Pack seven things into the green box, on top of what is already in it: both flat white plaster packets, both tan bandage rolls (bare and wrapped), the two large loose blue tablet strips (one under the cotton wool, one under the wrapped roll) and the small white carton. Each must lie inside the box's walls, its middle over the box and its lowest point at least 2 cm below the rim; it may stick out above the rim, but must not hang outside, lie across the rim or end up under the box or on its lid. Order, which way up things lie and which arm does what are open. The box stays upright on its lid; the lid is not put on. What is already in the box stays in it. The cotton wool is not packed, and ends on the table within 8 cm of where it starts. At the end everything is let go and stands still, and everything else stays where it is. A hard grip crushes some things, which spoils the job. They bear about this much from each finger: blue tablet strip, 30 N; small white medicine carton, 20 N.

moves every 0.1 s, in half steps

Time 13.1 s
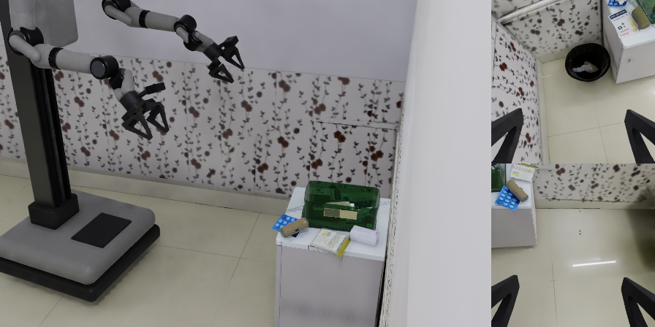C529 R439692640564565459461482410089e336639696 L495693767573566484459524412089e383640806

R500530500503496503500 L480520494501512502500 B500500501
R502562504508494507500 L460538490502522505500
R501568506509492509500 L450546492503524507500
R506562508508492507495 L451548494503526507500
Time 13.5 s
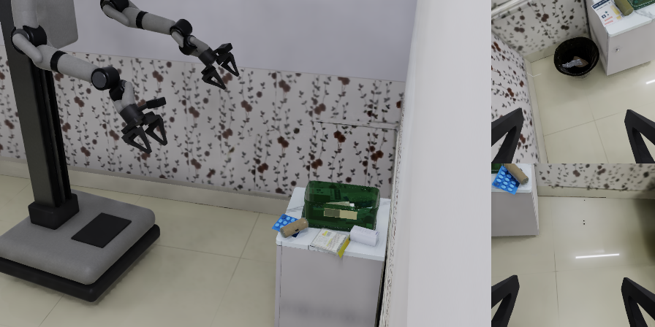C529 R438704639561570463464484408088e340637695 L488700765568569475447522418089e381640810

R511562504507490506495 L454542490502528505500
R512558508507490506493 L457538493504526505500
R508560507508492507492 L454544495505526506500
R511562504508492507493 L453546493505528506500
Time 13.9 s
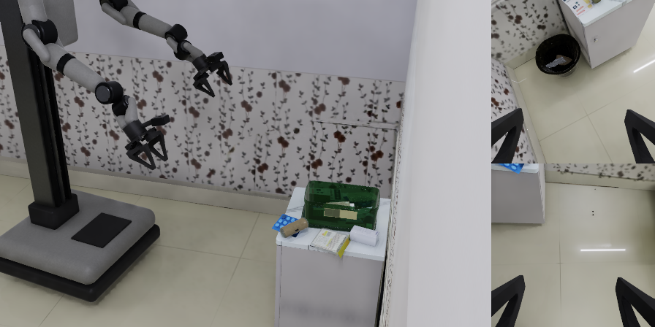C529 R438718640558575470470485406078e349633693 L479707762560571464433521429089e379639815

R511550500507492506500 L454544496503524507500
R516520506504494500500 L472526502502514505500
R528518529508492499495 L471526498503518503500
R530522524506492499495 L480518494503514501500
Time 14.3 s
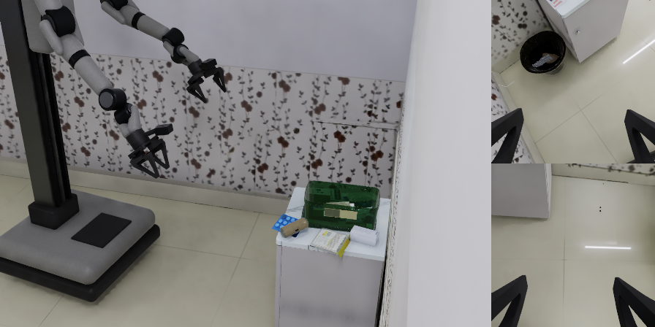C529 R440723641558577474474488404073e363626694 L474712761554573458424520438089e379639819

R501550506506494504500e509546511 L470534496503518503500
R495546494504498505500e508544507 L474534501502514505500
R503550503504496505500 L470540501503514507500
R503558512507494506495 L462544493503520507500
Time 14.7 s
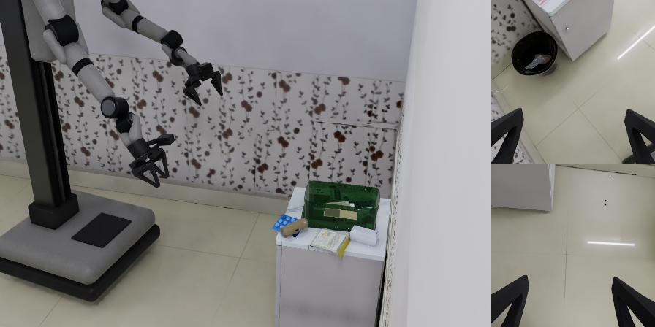C529 R439732640556580478476489403071e364633695 L470716760548575454418519446089e378645825

R507548506506494504495 L469536494502516505500
R500554504505494506500 L462546499502518505500
R504542498504494505500 L473532499502512504500
R504546498505494506500 L471536498502514505500
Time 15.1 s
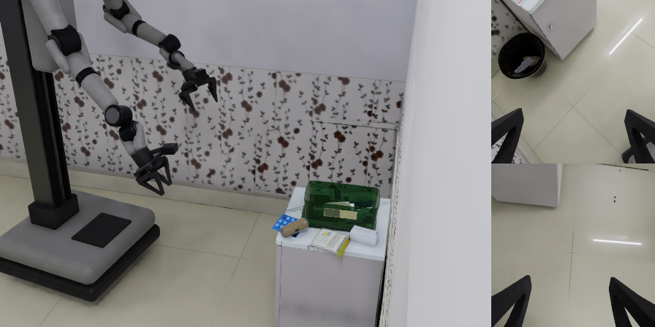C529 R441739641555582482480492402067e365641694 L464720759542576450413518454089e378651830

R494560501503494507495 L461542491501522508500
R499552498503496507495 L471538498502516505500
R496558502505494506500 L468542497502518505500
R503544497504494505500 L476530495502512504500
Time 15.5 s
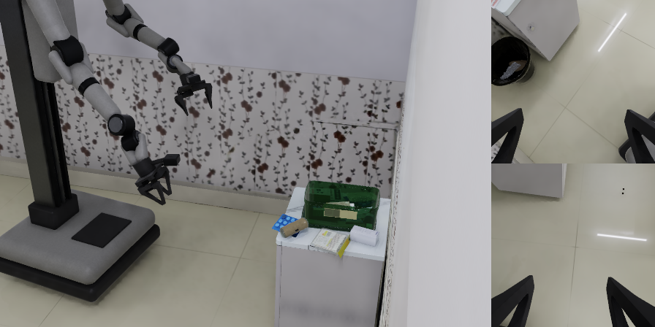C529 R441748642552584486483494402063e366649694 L459725757533578447408516465089e379657835

R502546495505496506500 L474536501502512505500
R494556501503494507495 L461542491501520506500
R499552498505494506495 L471538498502516505500
R496556500504494505500 L465542496503518507500
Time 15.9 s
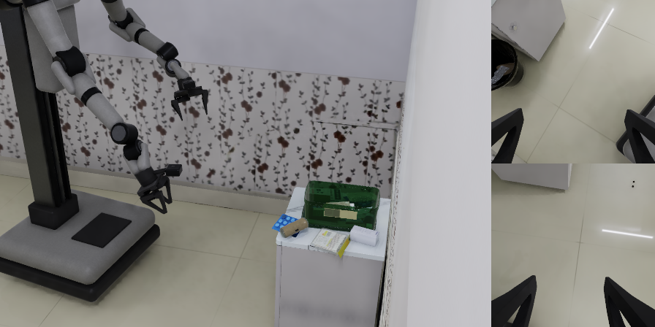C529 R441756642549587490486496401058e367657693 L454730756526579444404513475089e380662839

R501544493502496505500 L473530494502514505500
R502548495505496506500 L476534500502514504500
R497554499504494505495 L464540492502522505500
R499550498505496506495 L473536499502516505500
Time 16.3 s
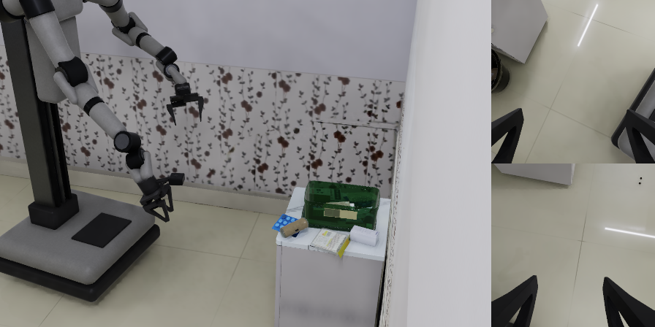C529 R441763642547588493489498401055e368665692 L448736755517580443402510485089e382668842

R492560501503494507500 L469536494502518504500
R502544495505494506500 L480526496501514502500
R502544495504496505500 L474536501502514505500
R502532490502498505500 L484522498502510504500
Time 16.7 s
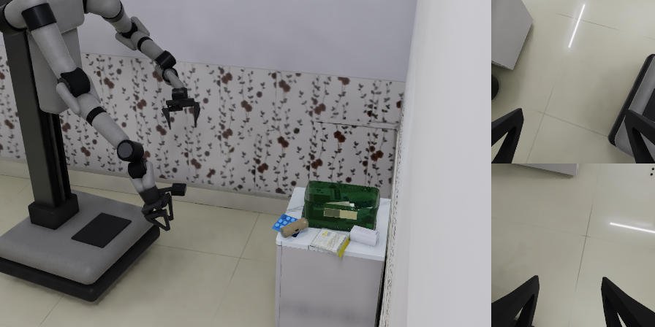C529 R442771641544590497492500400054e369673691 L443740753510580441400508494089e383673845

R498522496 L472536497503516503500
R497510497 L462542493504524505500e515498500
R496504500 L455542492503524507500e514492496
R497502497 L486520502503512501500
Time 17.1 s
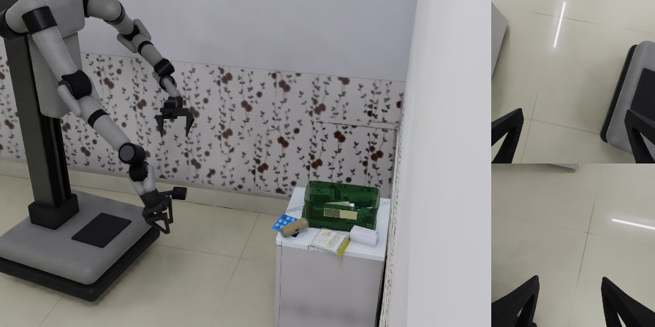C529 R441773642542591498493502400054e369674690 L435747751499581442400503507089e385674845

R502498495e493514508 L491512500502510499500
R502498495e492518510 L481518497503514501500
R491506495e499510512 L477522497502514504500
R486512498e503506512 L483516497501510502500
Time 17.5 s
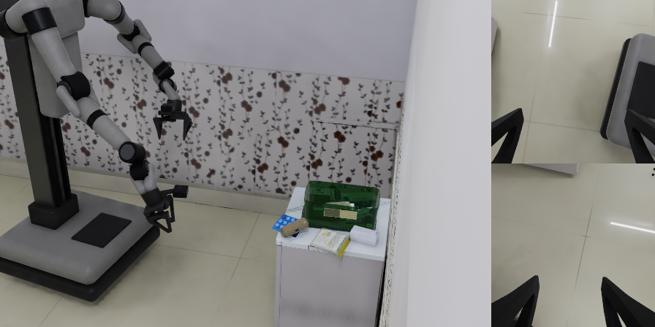C529 R442771641543590498493501400054e368675690 L432750752494582443401503514089e386674845

R494508505e504506514 L489512496501508502500
Re506504513 L489510494501508502500
R504498500e508502514 L489510496501508502500
Re509502516 L487510495501508502500
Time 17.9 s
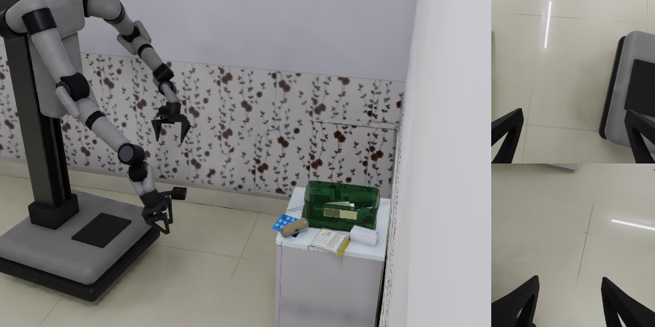C529 R441773641542591498492501400054e368675689 L430752751491582444402501519089e386675844

Re509502516 L488512497501508502500
Re509502516 L492508497
Re509502516
Re509502516
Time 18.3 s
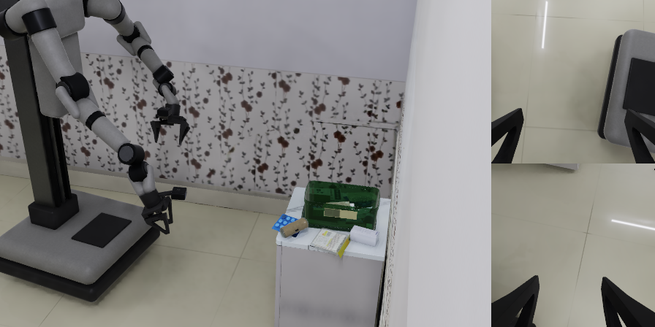C529 R441773641542591498492501400054e368675689 L429754751489582444402501521089e386676843

Re509502516
Re509504516
Re509504516
R498502496e497504499
R493498479497502499500e491508495
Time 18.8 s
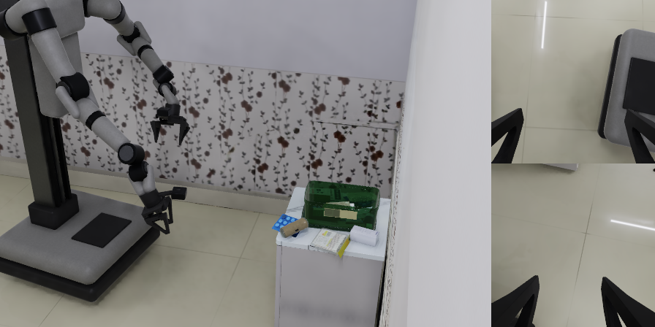C529 R441772640542590497492500400054e367676689 L429753750488582444402501522089e386676843

R483492457493506499500e480514489
R473490440490506498500e468522483
R458488422486508498500e456524476
R452484417484508498500e446528474
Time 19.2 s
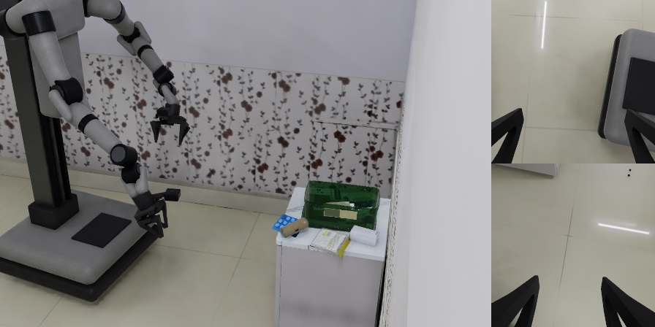C529 R437768627545588488488492401054e361679686 L429753750488582444402501522089e386676843

R445476413479508498500e441530476
R446470419479506498500e435530477
R448468433479504498500e430526477
R449468450482500499500e426524476
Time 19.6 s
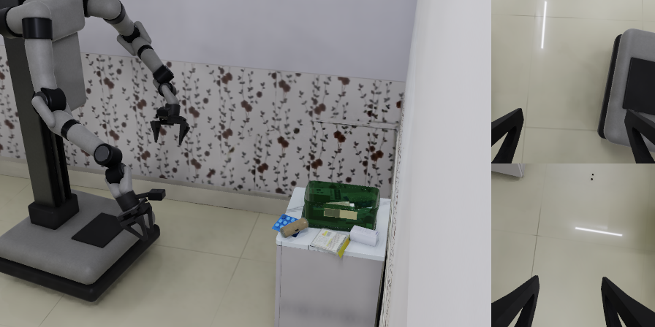C529 R429760612547584474485479404054e349684681 L429753750488582444402501522089e386676843

R457466473484494498500e419520477
R461470496487490499500e415516477
R462478524490486502500e414510479
R464488551493482503500e413504482
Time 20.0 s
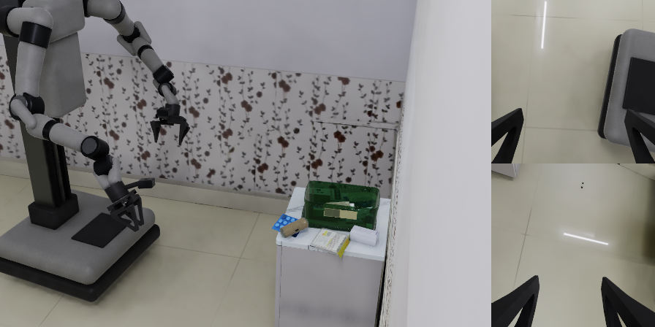C529 R424751613551581471493470405054e333686677 L429753750488582444402501522089e386676843

R466498577498478505500e416498483
R461508599503476507500e420492483
R456514616506476508500e423486484
R452520631509474511500e428482486
